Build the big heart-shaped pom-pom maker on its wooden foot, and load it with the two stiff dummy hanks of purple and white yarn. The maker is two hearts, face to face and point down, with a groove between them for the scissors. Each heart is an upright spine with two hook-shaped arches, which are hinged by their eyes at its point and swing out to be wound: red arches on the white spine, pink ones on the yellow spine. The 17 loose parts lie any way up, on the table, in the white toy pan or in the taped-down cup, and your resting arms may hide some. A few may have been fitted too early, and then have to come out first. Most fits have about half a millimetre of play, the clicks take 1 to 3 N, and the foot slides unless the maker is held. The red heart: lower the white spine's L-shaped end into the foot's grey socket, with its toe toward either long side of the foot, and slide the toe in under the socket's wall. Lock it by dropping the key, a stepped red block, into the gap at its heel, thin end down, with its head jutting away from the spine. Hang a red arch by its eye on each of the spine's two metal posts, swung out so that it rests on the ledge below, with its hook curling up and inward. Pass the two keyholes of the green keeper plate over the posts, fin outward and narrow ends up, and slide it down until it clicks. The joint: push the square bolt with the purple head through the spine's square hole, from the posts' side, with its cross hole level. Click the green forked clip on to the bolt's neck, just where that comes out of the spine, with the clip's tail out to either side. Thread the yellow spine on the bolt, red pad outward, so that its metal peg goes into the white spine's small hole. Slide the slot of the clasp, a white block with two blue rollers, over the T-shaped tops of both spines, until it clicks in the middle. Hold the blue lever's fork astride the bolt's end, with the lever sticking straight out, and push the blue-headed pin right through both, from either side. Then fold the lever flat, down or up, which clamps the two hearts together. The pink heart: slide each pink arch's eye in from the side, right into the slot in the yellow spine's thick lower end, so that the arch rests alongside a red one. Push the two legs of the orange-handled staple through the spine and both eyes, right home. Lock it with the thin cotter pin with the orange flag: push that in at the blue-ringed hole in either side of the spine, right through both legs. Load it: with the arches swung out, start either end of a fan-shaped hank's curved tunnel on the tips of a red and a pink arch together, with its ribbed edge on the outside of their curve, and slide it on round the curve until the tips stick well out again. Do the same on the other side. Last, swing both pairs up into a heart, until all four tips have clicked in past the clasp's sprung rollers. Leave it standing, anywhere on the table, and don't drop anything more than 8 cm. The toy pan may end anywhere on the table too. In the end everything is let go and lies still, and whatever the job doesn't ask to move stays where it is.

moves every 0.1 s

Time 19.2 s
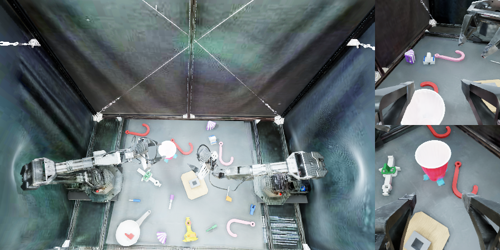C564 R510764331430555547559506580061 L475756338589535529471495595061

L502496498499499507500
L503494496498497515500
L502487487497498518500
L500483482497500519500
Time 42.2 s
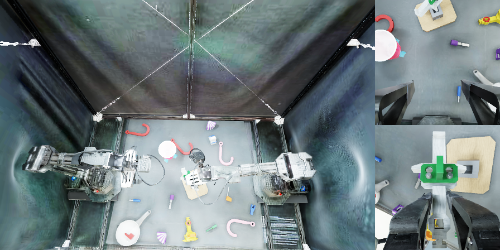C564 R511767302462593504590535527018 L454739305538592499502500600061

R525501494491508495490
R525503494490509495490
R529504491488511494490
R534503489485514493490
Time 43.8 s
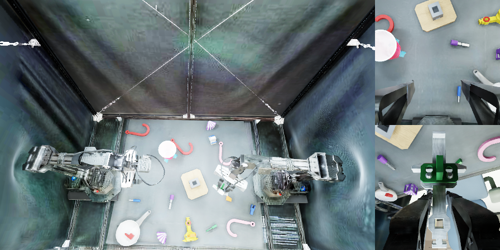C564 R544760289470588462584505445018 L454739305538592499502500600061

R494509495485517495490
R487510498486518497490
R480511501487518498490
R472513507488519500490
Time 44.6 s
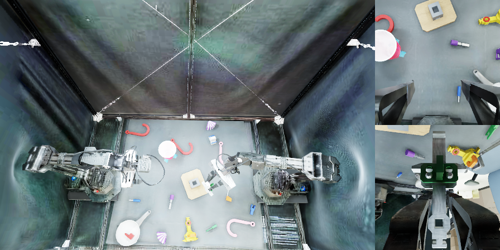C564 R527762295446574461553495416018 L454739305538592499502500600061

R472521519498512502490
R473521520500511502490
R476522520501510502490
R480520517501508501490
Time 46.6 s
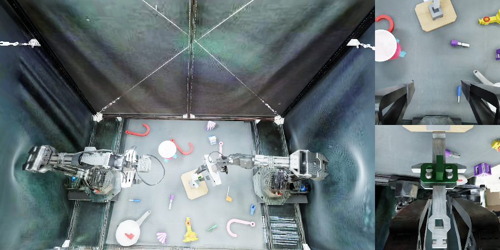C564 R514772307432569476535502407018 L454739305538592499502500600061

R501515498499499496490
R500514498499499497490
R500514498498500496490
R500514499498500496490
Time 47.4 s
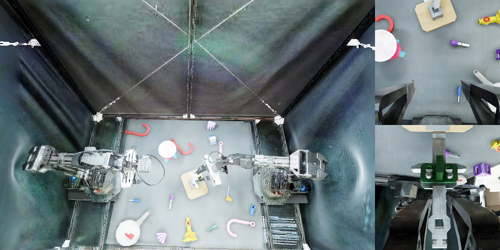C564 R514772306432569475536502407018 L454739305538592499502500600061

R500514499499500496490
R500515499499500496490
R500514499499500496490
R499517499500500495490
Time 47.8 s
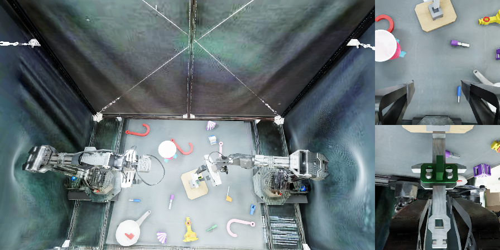C564 R514772307432570476536502407018 L454739305538592499502500600061

R497519498500500495490
R497519498500500495490
R495518497501499495490
R494518497501499495490
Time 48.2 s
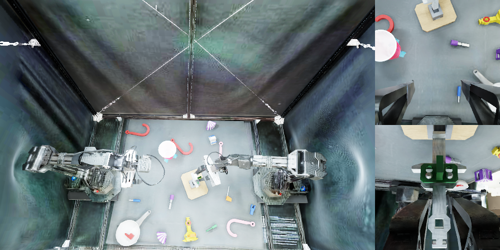C564 R514775307434572477535503406018 L454739305538592499502500600061

R494517496501499495490
R496514496500499496490
R497512496500499497490
R497510496
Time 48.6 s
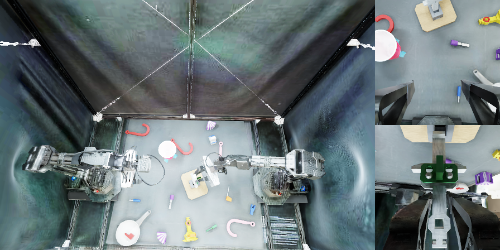C564 R514776307436573478535503406018 L454739305538592499502500600061

R497511496
R497511496
R497511496
R497511496
R497510496
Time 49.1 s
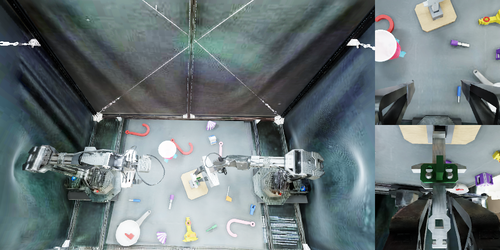C564 R513777307436574478535503406018 L454739305538592499502500600061

R498507497
R498506498
R498506498
R498506498
R498506498
R498506498
R498506497
R499507498
R499506498
R499507498
R499506498
R499506497
R498506497499499500490
R498506497
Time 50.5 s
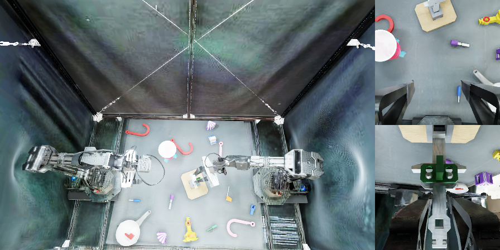C564 R513777306436573478535503407018 L454739305538592499502500600061

R499507498
R500508499
R500509499
R500508499
R500508499
R500508499
R500508498
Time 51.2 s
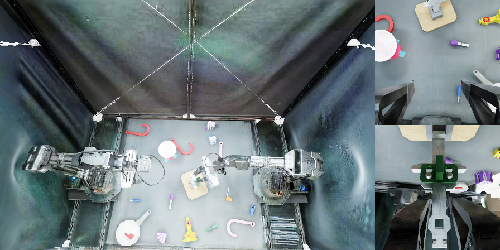C564 R513777306435573477536502407018 L454739305538592499502500600061

R500508499
R501507499
R500506499
R500506498
R500505499
R500505499
R501505499
R500505499
R500505499
R500505499
R500505499
R500505499
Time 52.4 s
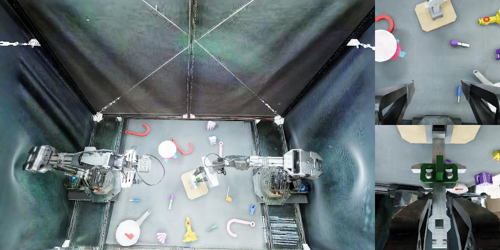C564 R513778306436573477536502407018 L454739305538592499502500600061

R500503499
R500503499
R500503499
R501504499
R500503499
R500503499
R501503499
R500503499
R501504499
R500503499
R502503499
R503503500
R503503500
R503503500
R503503500
R503503500
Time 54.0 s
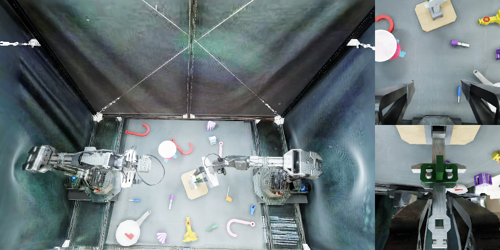C564 R513779306436573477536502407018 L454739305538592499502500600061

R502502500
R502502499
R502502500
R501502500
hold
R501502500
R501502501
R501502501
hold
R501502500
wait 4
R502499502499500502490
R504498503499500503490
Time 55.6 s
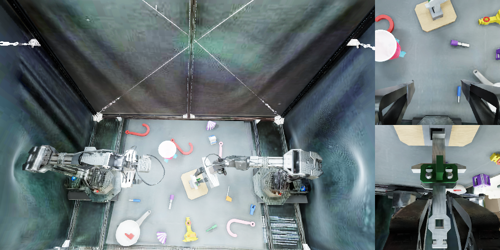C564 R514779306436573476537502407018 L454739305538592499502500600061

R504498504
R502497503
R501498502
R500497501
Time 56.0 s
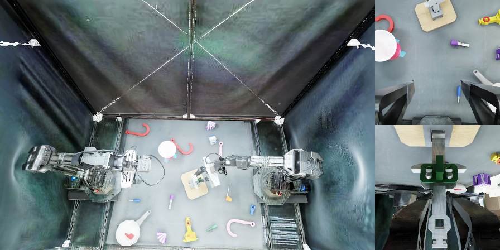C564 R514779306435572476536501407018 L454739305538592499502500600061

R500498501
R500498501
R500498501
R500498501
R501498501
R501498501
R500498501
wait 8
R500502500
R500506501
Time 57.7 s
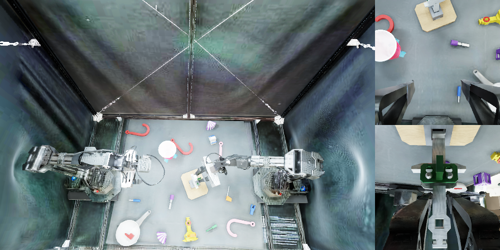C564 R514779307435572476536502407018 L454739305538592499502500600061

R501507501
R500508500
R500510500
R500510500
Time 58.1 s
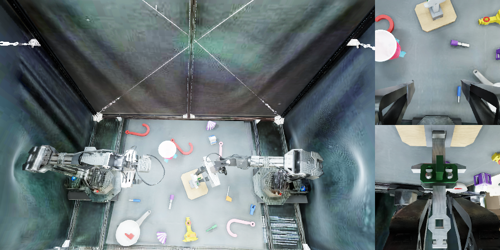C564 R514780307434571476536502407018 L454739305538592499502500600061

R500508500
R501507500
R501507501
R501507500
R501507501
R501507501
R501507501
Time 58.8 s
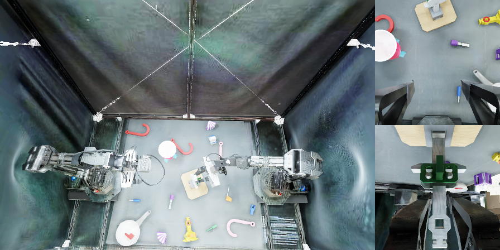C564 R514780307434571476536502407018 L454739305538592499502500600061

R501507501
R501506500
R500503500
hold
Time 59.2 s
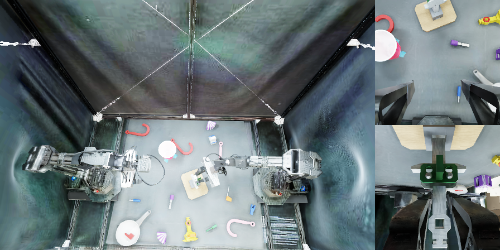C564 R514782307435572476536501407018 L454739305538592499502500600061

hold
R500503500
R500507500
R500509499
R500509500
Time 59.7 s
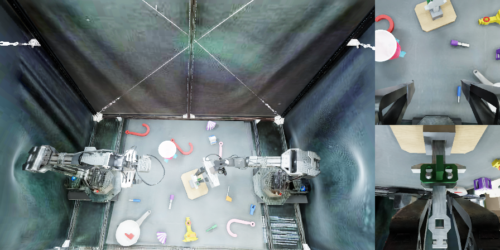C564 R514784307435572476536502407018 L454739305538592499502500600061

R500507500
R501507499
R500508500
R500506500
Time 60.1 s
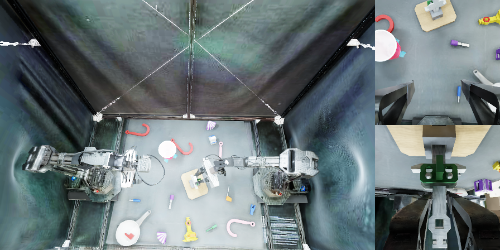C564 R514786307434572476536502407018 L454739305538592499502500600061

R501505500
R502505500
R501505500
R502505500
R502505500
R502506499
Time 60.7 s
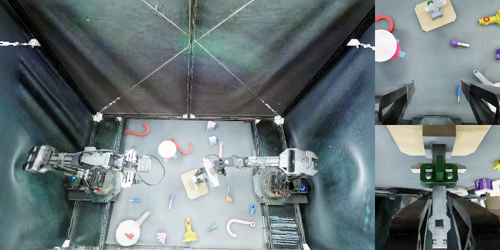C564 R514786307434571476536502407018 L454739305538592499502500600061

R502505500
R502505500
R502506500
R502506500
R502505500
R502505500
R502506500
R502507500
R502509501500500497490
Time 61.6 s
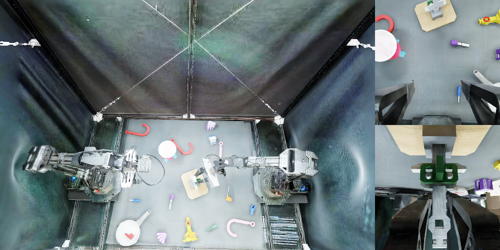C564 R514786307434571476536502407018 L454739305538592499502500600061

R501508501
R502508501
R502508501
R502508501
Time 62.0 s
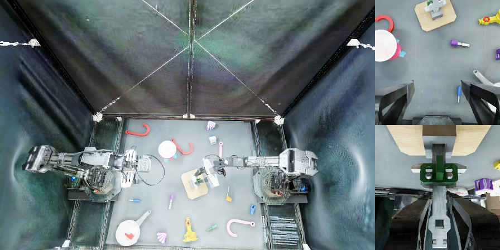C564 R514786307434571476536501407018 L454739305538592499502500600061

R502508501
R502508501
R502508500
R502508500
R502508500
R502508500
R502508501
R502508501
R502508501
R502508501
R502508501
R504505501500500500490
R507502502500500501490
R509503504
R510504504
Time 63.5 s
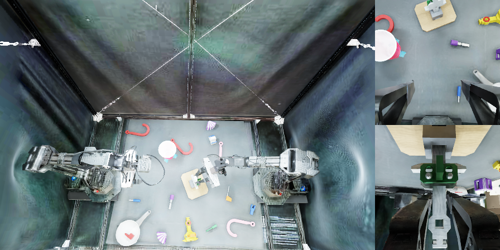C564 R515786307433570476536502407018 L454739305538592499502500600061

R508504504
R505504503
R504504502
R504504502
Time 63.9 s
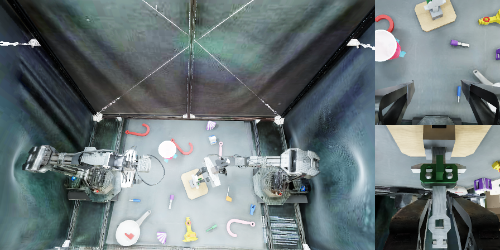C564 R516786307433570476536502407018 L454739305538592499502500600061

R504504502
R504504502
R504504502
R504504501
R503504501
R502503501
R502503501
R503504501
R502503501
R502503501
R502504501
R502504501
R502504501
R502503501
R502504501
R503507502501500497490
R503509502502500495490
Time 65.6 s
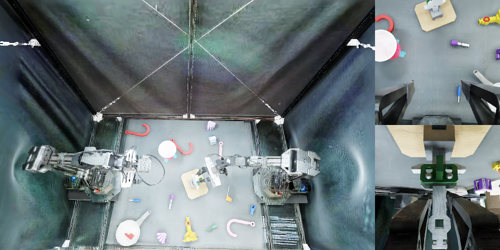C564 R516786308433571476535502407018 L454739305538592499502500600061

R502508501502499495490
R502508501502499496490
R502508501
R501507502
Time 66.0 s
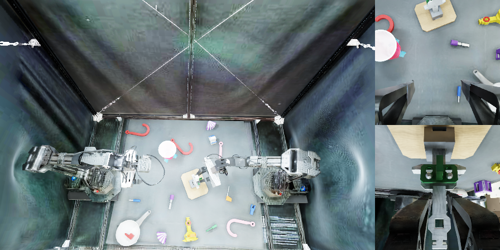C564 R516786308435572477536502407018 L454739305538592499502500600061

R502507501
R502507501
R502507501
R502508501
R501507501
R502507501
R502507502
R502507501
R502508501
R500507501
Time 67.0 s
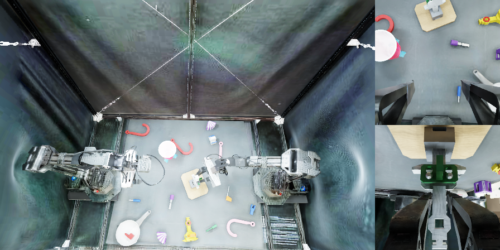C564 R516786308435572477536502407018 L454739305538592499502500600061

R498506500
R497506499501499496490
R496505499501500496490
R497505498501499497490
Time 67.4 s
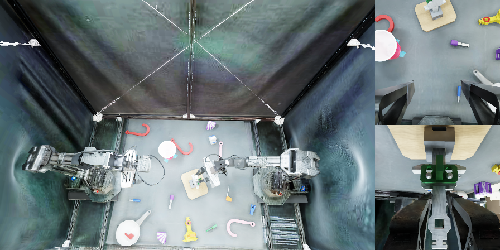C564 R516786308437574477536502407018 L454739305538592499502500600061

R498505499
R498505500
R498504499
R499505499
R499505499
R499505499
R499505499
R499505499
R499504499
R499504499
R499504500
R499505499
R501505500
R504505501
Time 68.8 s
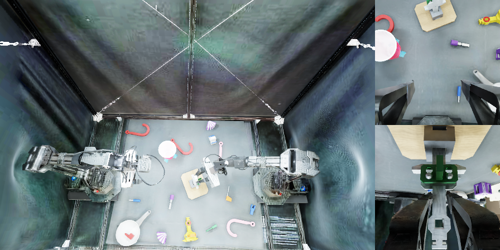C564 R515786307437574477536502407018 L454739305538592499502500600061

R505505503
R507504503
R507506503
R505505504
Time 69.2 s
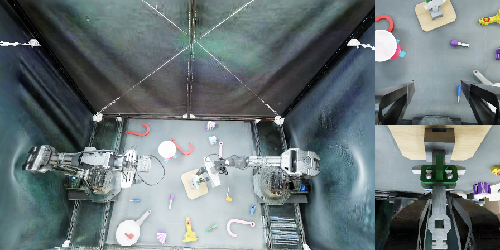C564 R516786308437574477537502407018 L454739305538592499502500600061

R504505502
R503506502
R503505502
R503505502
R503505502
R503505502
R503505502
R503505502
R503505501
R503505502
R503505501
R503505502
R504507503501501495490
R505510502502501492490
R505511501503500493490
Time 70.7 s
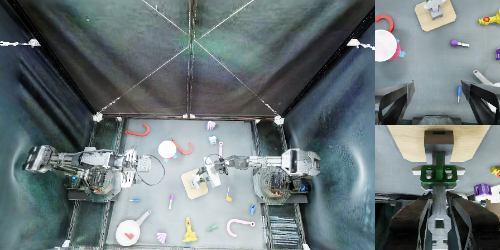C564 R517786308439576478535502407018 L454739305538592499502500600061

R504512501502499495490
R504511502501499496490
R503511503501500497490
R502509503501500497490
